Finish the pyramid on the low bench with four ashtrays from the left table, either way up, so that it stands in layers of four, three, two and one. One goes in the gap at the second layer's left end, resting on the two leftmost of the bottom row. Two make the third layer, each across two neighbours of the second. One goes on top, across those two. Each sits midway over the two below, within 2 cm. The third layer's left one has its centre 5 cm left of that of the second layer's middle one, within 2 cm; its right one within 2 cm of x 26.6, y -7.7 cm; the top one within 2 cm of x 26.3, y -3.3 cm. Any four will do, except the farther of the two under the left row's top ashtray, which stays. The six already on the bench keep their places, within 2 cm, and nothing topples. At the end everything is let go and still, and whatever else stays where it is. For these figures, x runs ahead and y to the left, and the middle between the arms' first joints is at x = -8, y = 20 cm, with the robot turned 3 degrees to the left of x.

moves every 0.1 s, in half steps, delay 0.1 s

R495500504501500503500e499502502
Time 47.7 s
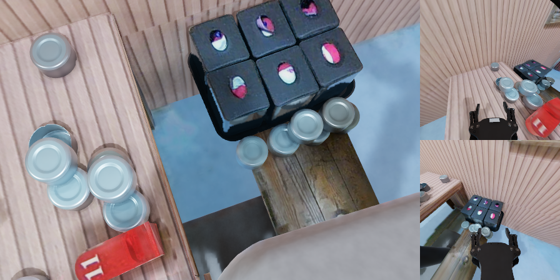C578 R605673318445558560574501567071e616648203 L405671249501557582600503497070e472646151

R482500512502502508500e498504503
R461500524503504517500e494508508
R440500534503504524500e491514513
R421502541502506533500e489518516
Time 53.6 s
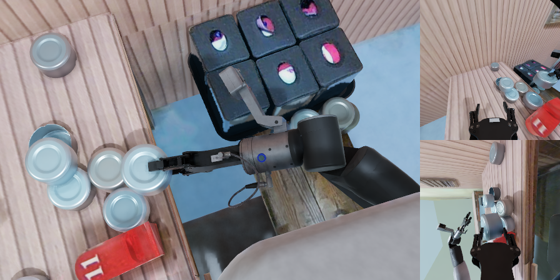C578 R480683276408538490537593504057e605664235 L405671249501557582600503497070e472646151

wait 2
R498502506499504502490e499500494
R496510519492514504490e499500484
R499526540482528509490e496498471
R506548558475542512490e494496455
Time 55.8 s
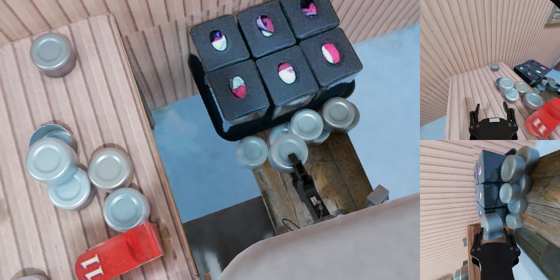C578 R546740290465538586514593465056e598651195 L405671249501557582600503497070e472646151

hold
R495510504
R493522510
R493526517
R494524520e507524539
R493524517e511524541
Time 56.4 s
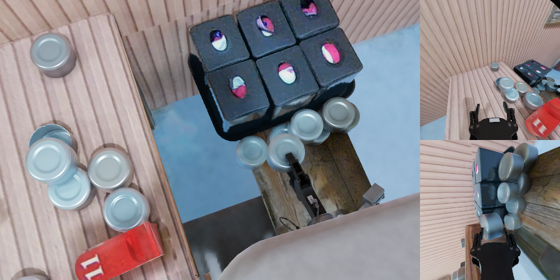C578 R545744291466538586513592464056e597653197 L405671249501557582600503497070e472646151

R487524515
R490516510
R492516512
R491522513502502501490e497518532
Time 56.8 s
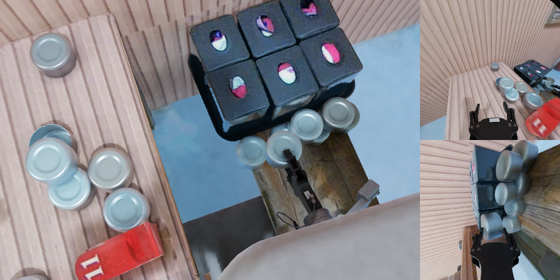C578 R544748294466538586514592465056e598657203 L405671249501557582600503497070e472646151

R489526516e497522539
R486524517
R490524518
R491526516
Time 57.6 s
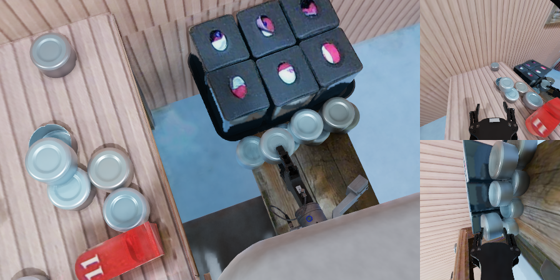C578 R542758298467538586513593465056e593663213 L405671249501557582600503497070e472646151

R488524518
R490524518
R489524516500502500490
R491516513
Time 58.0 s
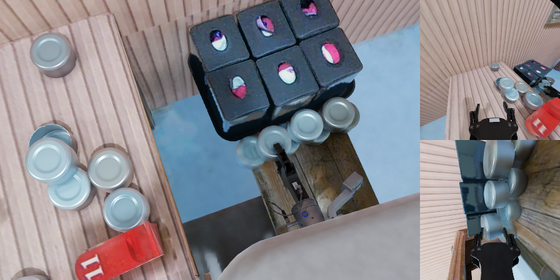C578 R541762300466537586513593465056e590665220 L405671249501557582600503497070e472646151

R494512508
R499514504e494506527
R499514504e495506528
R494510505
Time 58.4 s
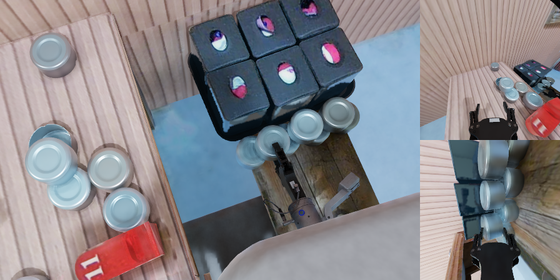C578 R541766302468538587512593464056e586667225 L405671249501557582600503497070e472646151

R497506505
R497506501
R496502499500498500515
R497502501500498500515
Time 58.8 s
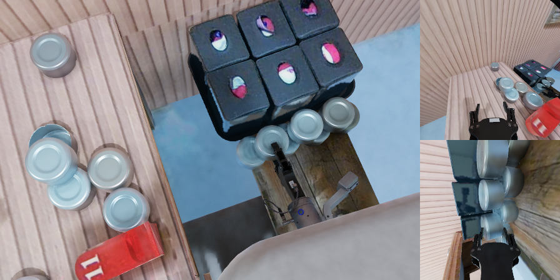C578 R541767302467537587513593465056e585667227 L405671249501557582600503497070e472646151

R497502501500500500513
hold
hold
hold
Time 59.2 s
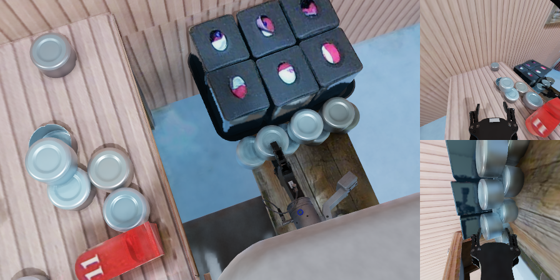C578 R540767302467537587513593465070e585667227 L405671249501557582600503497070e472646151

hold
R506490487
R511478474
R517458444
R522442423
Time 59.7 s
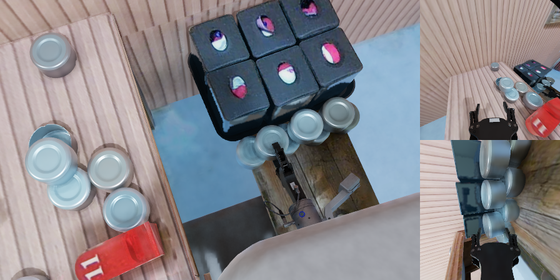C578 R541764300468537587513593466070e590666223 L405671249501557582600503497070e472646151

R495428436495484497500e601456441
R467422460491470492500e613454473
R443404488493464493500
R435402492492464494500
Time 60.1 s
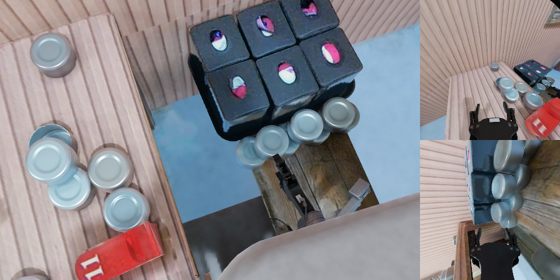C578 R538750291458542580522591464070e607658214 L405671249501557582600503497070e472646151

R433400495493464493500
R435400496493462493500
R432400497495462494500
R431400501495462494500
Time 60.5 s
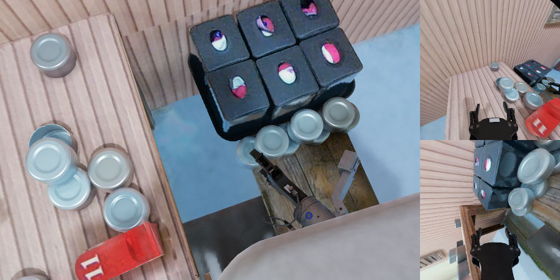C578 R525732289443551564537586465070e622652220 L405671249501557582600503497070e472646151

R430398503495464494500
R431396506495464494500
R429396505495464494500
R429396507496464495500
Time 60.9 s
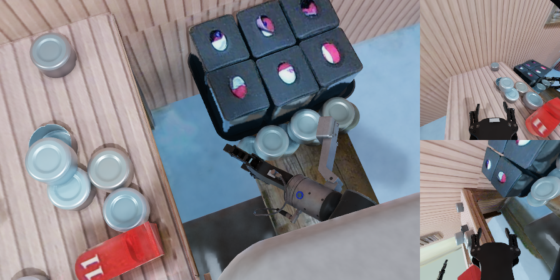C578 R512714288432559544551581470070e628651232 L405671249501557582600503497070e472646151

R428396506496464495500
R428396509496464495500e454532568
R454428514501478498500e464524538
R480464518505496503500
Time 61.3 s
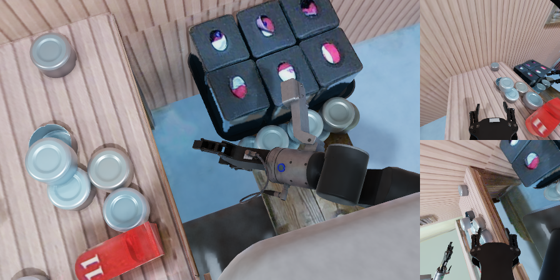C578 R499696288427564523561577480070e623654244 L405671249501557582600503497070e472646151

R498496503
hold
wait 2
R493504500497498498500e491506506
R471518497495492494500e465520520
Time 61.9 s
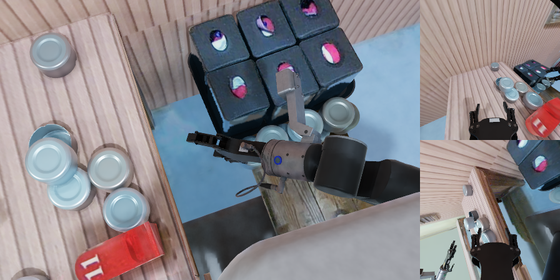C578 R497694289426564523561577481070e620656246 L405671249501557582600503497070e472646151

R438528494492482490500e430534542
R409530488490472486500e397540562
R390516487492464483500e371534582
R381500486498456482500e356516593
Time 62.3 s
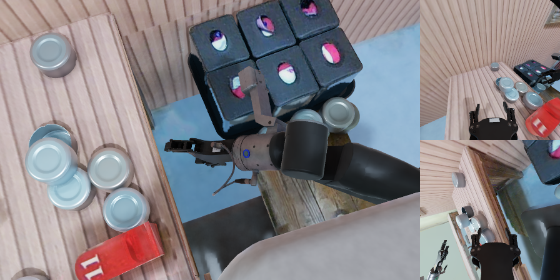C578 R485701286431572507571569485070e606661254 L405671249501557582600503497070e472646151

R385484487506454480500e356496593
R405474490512456479500e367480584
R429470495514464483500e394472566
R457478502510478490500e434478540
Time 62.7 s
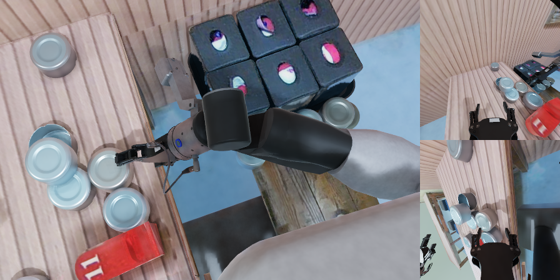C578 R466699282443582489581558510070e581662269 L405671249501557582600503497070e472646151

R482490502505490496500e471488517
R496500502
hold
hold
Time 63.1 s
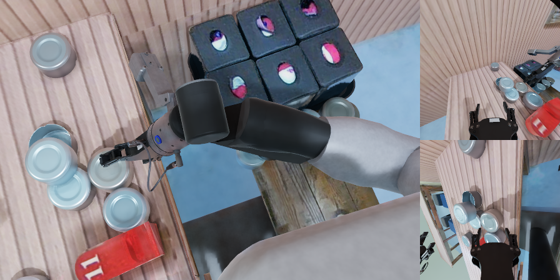C578 R462697282446584488582555517070e574659273 L405671249501557582600503497070e472646151

hold
R494512498
R491522496
R488526492e500488522
R493520493e504482529
R497522501
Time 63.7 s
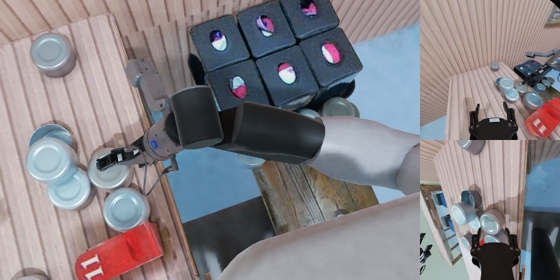C578 R460701281446583488581555517070e574658275 L405671249501557582600503497070e472646151

R493524500
R492528494
R495524494e499490516
R499522494e502488521
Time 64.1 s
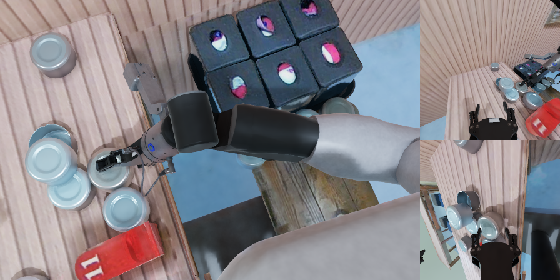C578 R459705280446583488581555518070e573657277 L405671249501557582600503497070e472646151

R504522505
R502522504
R513514506
R526512511
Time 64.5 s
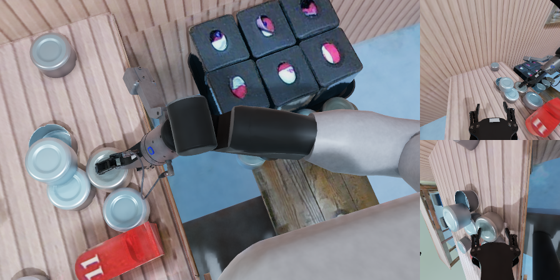C578 R458708280445583488581556518071e574656279 L405671249501557582600503497070e472646151

R535512517e529492515
R536510518e530490516
R538510519
R530510513
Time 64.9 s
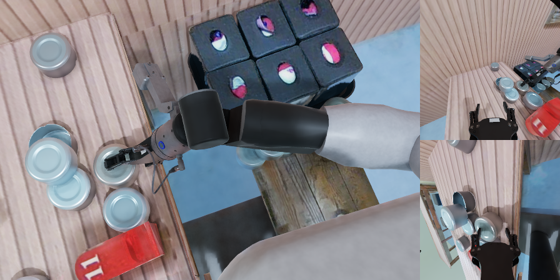C578 R462708283445583488581556518071e578655281 L405671249501557582600503497070e472646151

R528510512
R533510515
R536510518
R536512518
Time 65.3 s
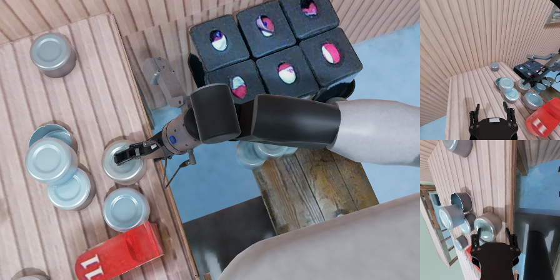C578 R467708285445583488581556518071e583654282 L405671249501557582600503497070e472646151

R535512517
R528510512
R529510510
R531510511
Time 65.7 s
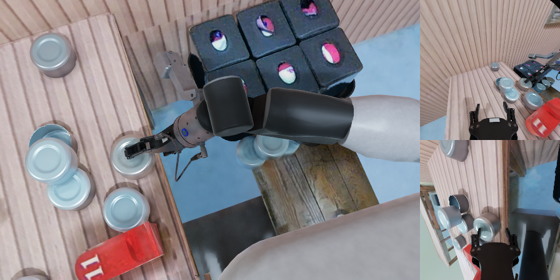C578 R471708288445583488581556518071e586653282 L405671249501557582600503497070e472646151

R531510511
R528510512
R528510509
R526510511
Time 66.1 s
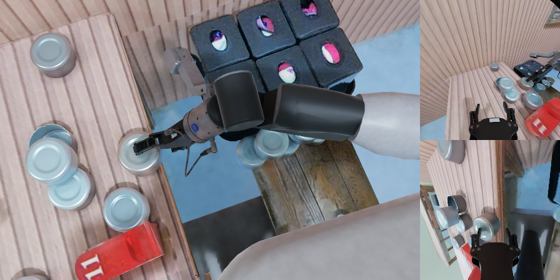C578 R475708290445583488581556518071e590653283 L405671249501557582600503497070e472646151

R525510510
R522510507
R513502502496502509500
R507492500493502524500
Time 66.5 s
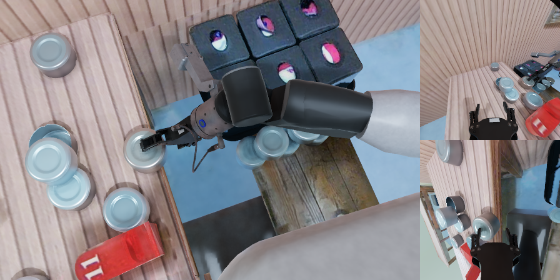C578 R477708291445583488581556518071e593652283 L405671249501557582600503497070e472646151

R506496499492500529500
R504506498495500525500
R506512499496502517500
R506512499493502517500
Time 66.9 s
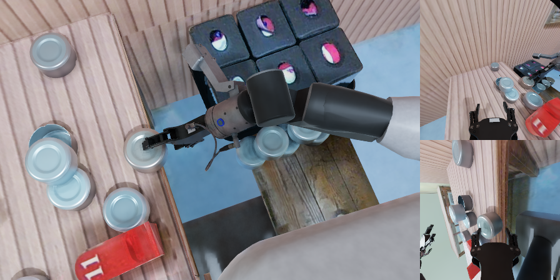C578 R477707291430570485568572516071e601652279 L405671249501557582600503497070e472646151

R501508498492500526500
R506514499495502518500
R506516499494502515500
R498508499493502524500
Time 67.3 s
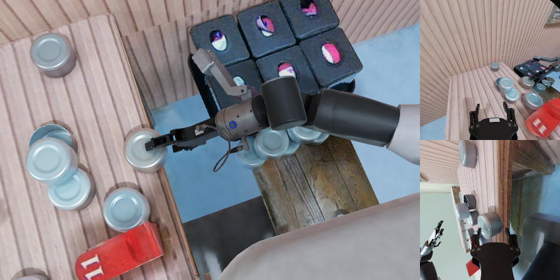C578 R477708291420557482556582513071e604653276 L405671249501557582600503497070e472646151

R504512501495502518500
R506514499495500518500
R498508499493500524500
R501514498494502515500
